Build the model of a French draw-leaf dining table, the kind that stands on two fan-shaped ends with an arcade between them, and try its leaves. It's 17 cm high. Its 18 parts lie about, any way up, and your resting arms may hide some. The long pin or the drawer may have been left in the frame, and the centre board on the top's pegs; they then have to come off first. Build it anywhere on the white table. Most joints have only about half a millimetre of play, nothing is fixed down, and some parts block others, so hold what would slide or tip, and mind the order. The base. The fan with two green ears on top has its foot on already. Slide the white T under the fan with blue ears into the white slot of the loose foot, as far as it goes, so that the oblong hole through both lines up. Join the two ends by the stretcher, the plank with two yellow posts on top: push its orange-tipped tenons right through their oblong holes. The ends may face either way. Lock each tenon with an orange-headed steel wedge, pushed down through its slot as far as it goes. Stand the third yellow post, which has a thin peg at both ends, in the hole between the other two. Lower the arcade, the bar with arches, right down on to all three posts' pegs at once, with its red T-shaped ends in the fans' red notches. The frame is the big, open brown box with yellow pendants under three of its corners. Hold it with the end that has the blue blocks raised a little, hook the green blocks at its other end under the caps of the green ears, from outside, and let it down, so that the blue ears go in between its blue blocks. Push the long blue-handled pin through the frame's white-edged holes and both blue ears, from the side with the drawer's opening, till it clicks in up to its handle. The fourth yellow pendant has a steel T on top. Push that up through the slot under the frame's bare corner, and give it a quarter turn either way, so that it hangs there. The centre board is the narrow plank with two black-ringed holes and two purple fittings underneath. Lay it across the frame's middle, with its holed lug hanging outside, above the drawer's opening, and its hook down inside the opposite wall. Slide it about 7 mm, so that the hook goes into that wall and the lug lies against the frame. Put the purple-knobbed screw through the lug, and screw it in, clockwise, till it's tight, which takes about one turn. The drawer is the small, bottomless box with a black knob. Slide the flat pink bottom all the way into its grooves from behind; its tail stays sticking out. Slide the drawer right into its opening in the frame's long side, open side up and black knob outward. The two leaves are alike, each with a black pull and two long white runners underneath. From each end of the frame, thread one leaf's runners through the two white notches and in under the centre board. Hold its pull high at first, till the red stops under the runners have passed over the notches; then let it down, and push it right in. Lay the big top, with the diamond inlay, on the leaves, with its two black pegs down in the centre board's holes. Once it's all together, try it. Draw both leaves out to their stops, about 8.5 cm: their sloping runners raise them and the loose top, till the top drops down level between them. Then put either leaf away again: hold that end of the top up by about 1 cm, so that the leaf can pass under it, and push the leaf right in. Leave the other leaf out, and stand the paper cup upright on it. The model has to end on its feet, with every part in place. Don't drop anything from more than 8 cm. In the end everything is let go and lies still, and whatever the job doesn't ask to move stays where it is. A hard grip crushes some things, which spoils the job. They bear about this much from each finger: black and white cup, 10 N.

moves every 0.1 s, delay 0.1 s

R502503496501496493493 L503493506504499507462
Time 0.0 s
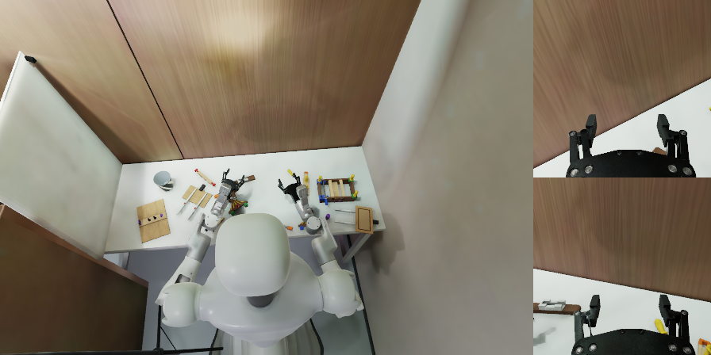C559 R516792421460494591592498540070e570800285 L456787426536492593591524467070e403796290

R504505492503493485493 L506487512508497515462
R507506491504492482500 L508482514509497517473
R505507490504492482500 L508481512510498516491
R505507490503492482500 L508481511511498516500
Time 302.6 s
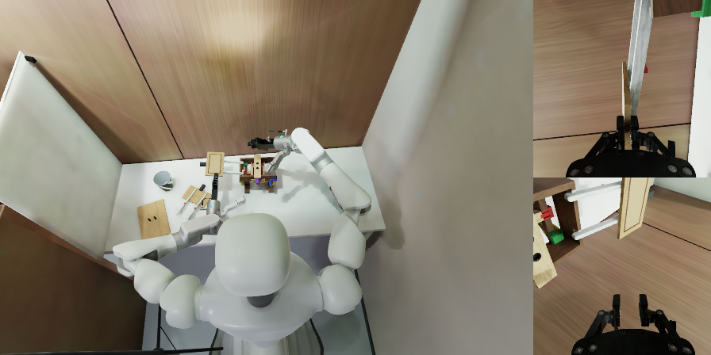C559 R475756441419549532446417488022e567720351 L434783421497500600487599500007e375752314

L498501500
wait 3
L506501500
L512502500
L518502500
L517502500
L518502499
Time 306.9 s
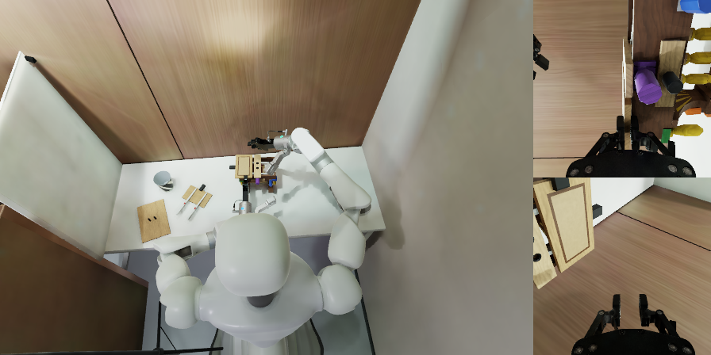C559 R475756441419549532446417488022e567720351 L468790422497500600499600500007e399772325

L506501500
L506501500
L503501500
hold
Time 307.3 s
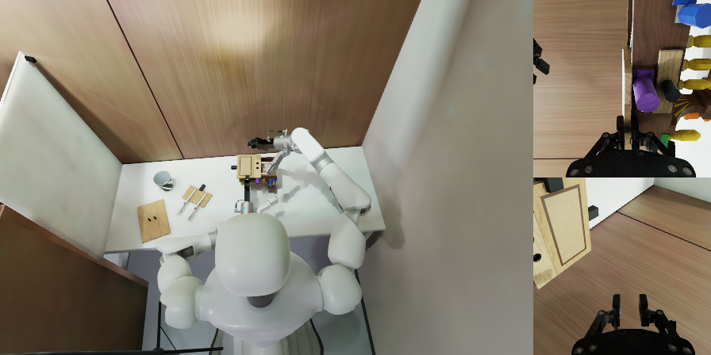C559 R475756441419549532446417488022e567720351 L470790422497500600499600500007e401773325

hold
hold
L501501500500500499517
L501501500500500499517
L501500500500500500514
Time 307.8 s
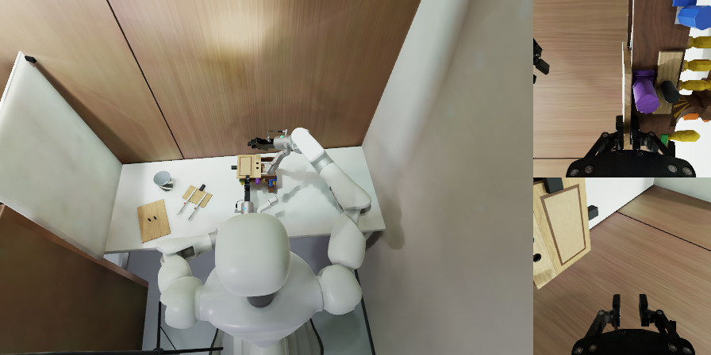C559 R475756441419549532446417488022e567720351 L470790422497500600500600500014e401774325

L499499500
hold
hold
hold
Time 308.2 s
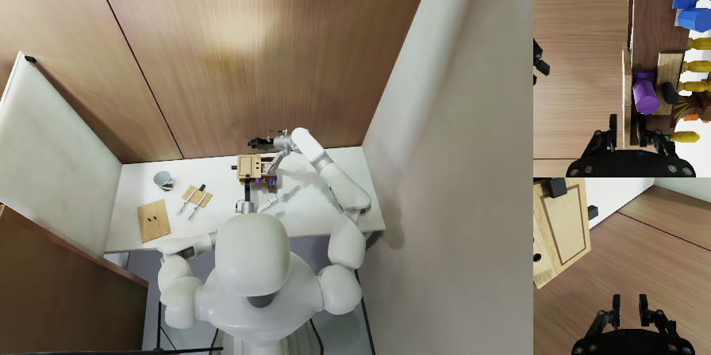C559 R475756441419549532446417488022e567720351 L470790422497500600500600500023e402774324

L499500498
L499500496
L499501491
L499502488
L498504487
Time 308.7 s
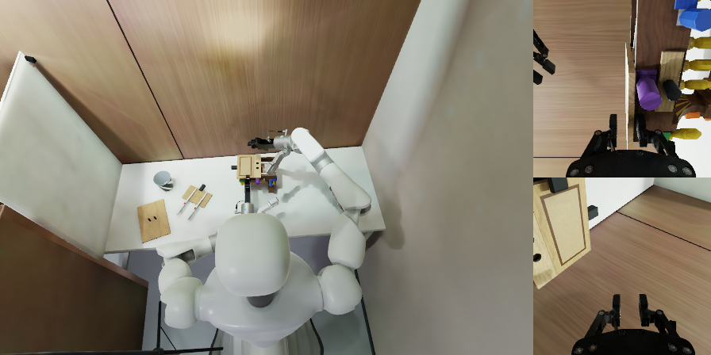C559 R475756441419549532446417488022e567720351 L471789420497499600499600501023e402778321

L498503490
L499502492
L499501493
L499501492
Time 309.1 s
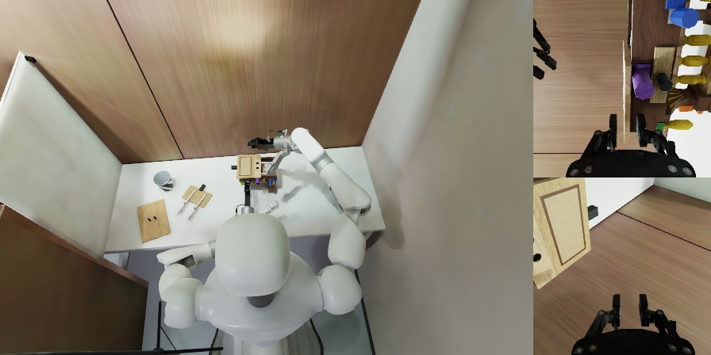C559 R475756441419549532446417488022e567720351 L470790416497499600500600501023e402782316

L499502492
L499502495
L499501498
Le500503496
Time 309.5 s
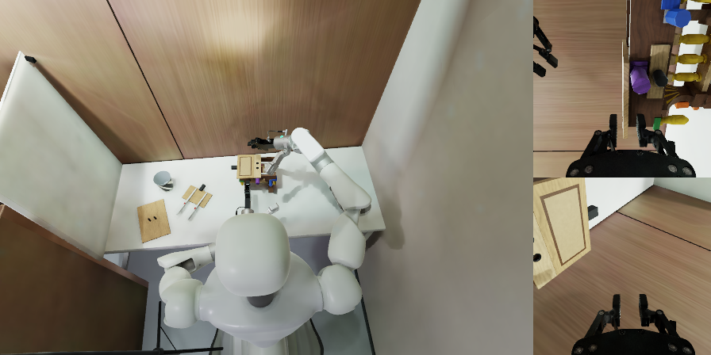C559 R475756441419549532446417488022e567720351 L471790414497500600500600500023e402784313

hold
hold
hold
hold
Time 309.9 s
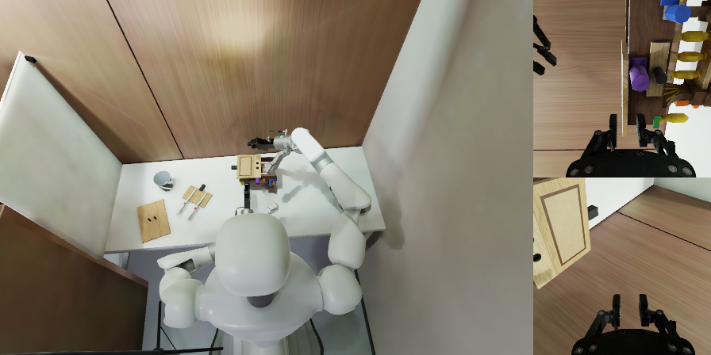C559 R475756441419549532446417488022e567720351 L470790414496500600500600500023e402785312

hold
hold
hold
hold
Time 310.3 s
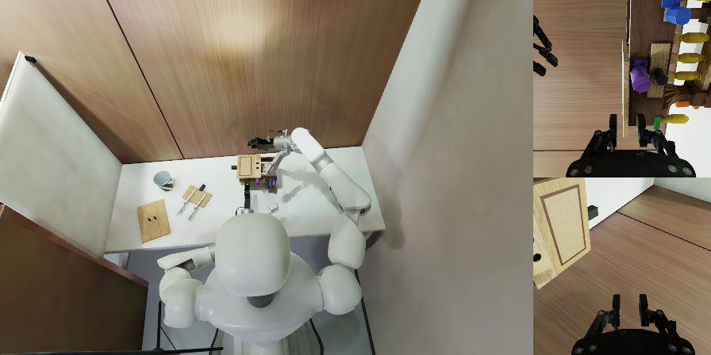C559 R475756441419549532446417488022e567720351 L470790414497500600500600500023e401785312

L485505499495499494500
L471510497491498488500
L473508498493497491500
L474508498493497491500
L469511497491497488500e489509470
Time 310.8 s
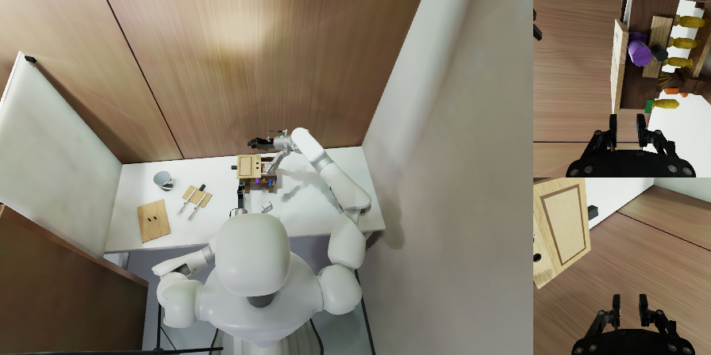C559 R475756441419549532446417488022e567720351 L462793412495510599514599491023e397787306

L474508498493497492500e493509474
L474510497492498491500
L468510497491498487500
L472507498494497491500
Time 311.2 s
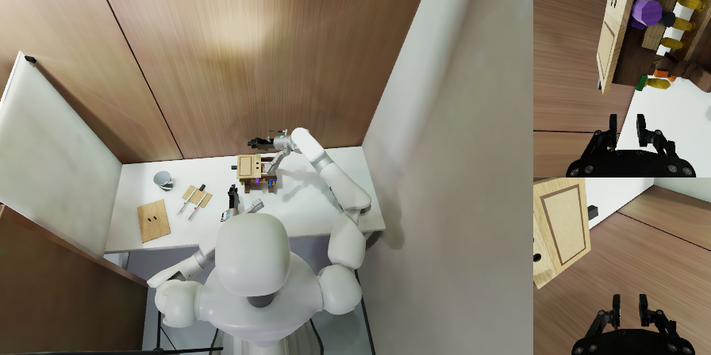C559 R475756441419549532446417488022e567720351 L452797411496522597530593480023e394789297

L474508497493497491500
L469511496490497488500
L473506498493497492500
L474507498493498491500e496501483
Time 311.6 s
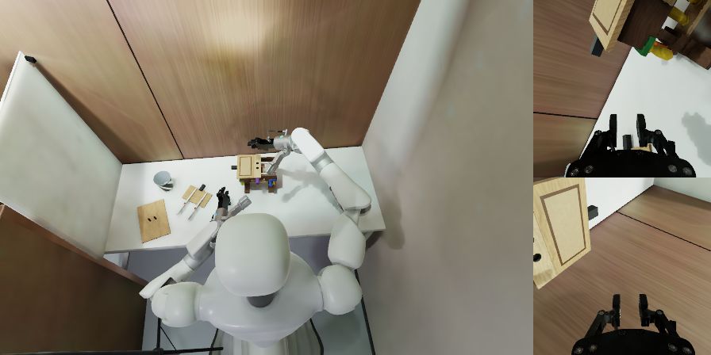C559 R475756441419549532446417488022e567720351 L441800410496533594545585472023e390788289

L470510497491498488500e494501480
L473508498493497492500
L473507498493497491500
L469510496491497487500
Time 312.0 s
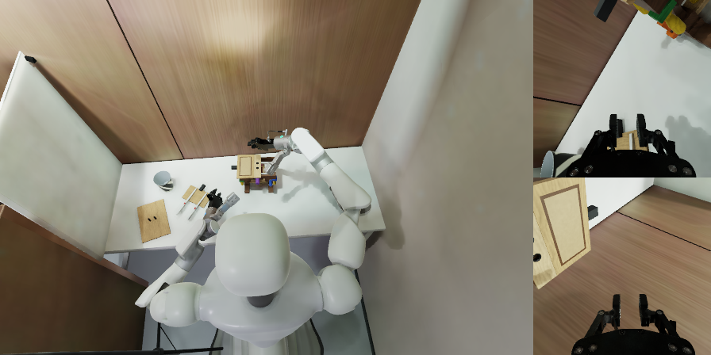C559 R475756441419549532446417488022e567720351 L432803408500543590558574464023e388788283

L472506498494497492500
L473508498493497492500
L469511497490498488500
L471508499493497492500
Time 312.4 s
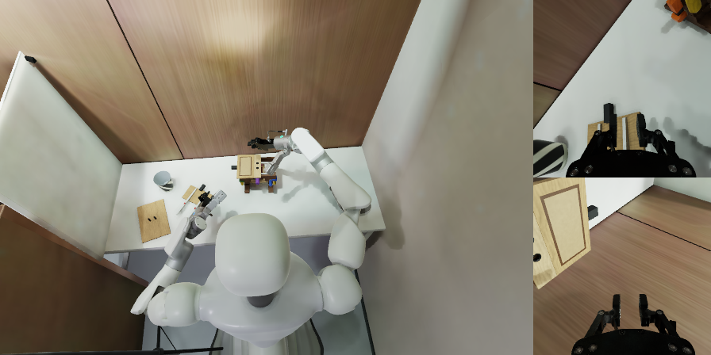C559 R475756441419549532446417488022e567720351 L422807407506553585570558458023e386787279

L471508499493497492500
L469511496490497488500
L471507499493497492500
L472507499493497492500
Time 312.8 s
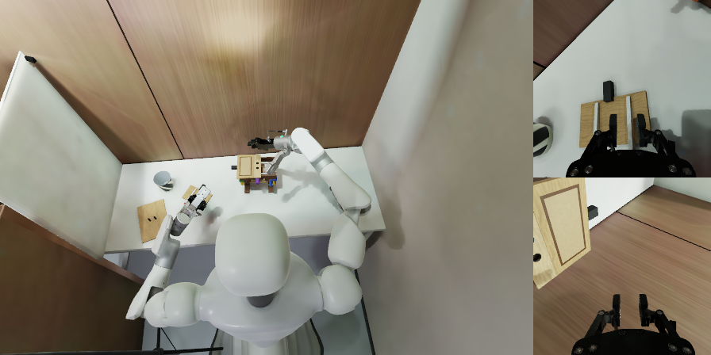C559 R475756441419549532446417488022e567720351 L411810405512560579579542455023e383784278

L468510497490497488500
L471506499494497492500
L473505500494497492500
L474509497492498489500
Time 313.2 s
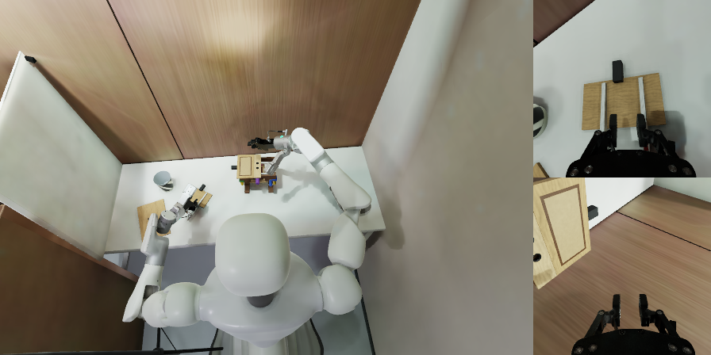C559 R475756441419549532446417488022e567720351 L402813404520566572585525454023e381782278

L471506500493497492500
L477504500494497493500
L481503500495498494500
L482504500496498495500
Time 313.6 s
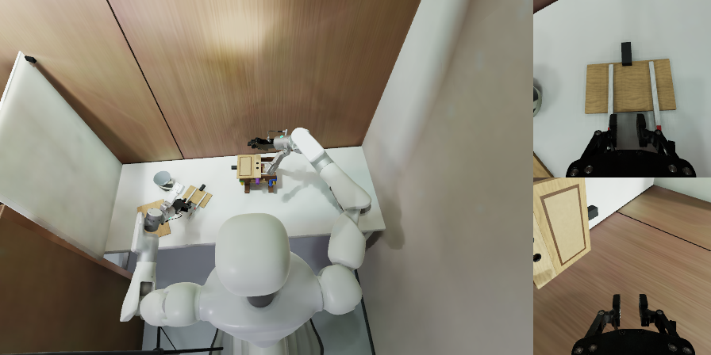C559 R475756441419549532446417488022e567720351 L393816402527570567588509454023e378780279

L486503500497498496500
L488502500497499497500
L491500500498499498500
L493502501
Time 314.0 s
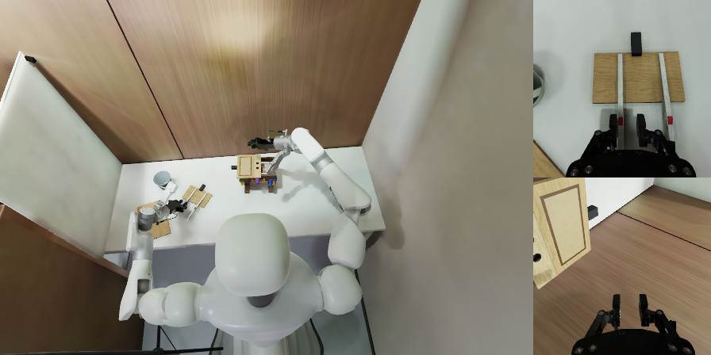C559 R475756441419549532446417488022e567720351 L389818402530571564589502455023e377778281

L496505500499500499500
L496507500
L497506501499499499500
L498503500
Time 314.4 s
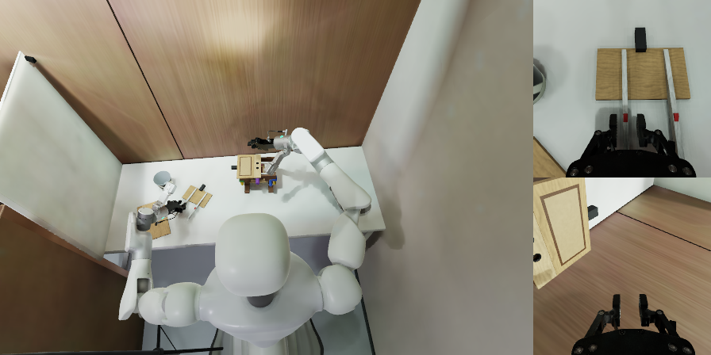C559 R475756441419549532446417488022e567720351 L387820402531571563590501456023e377778281

hold
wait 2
L503509508
L507517515
L509517515
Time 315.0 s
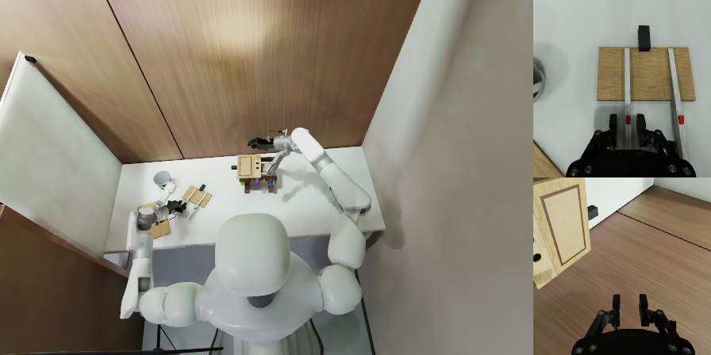C559 R475756441419549532446417488022e567720351 L388822404531571563590500456023e378779283

L507512513
L504507508
L502503505
L500501502501501500477
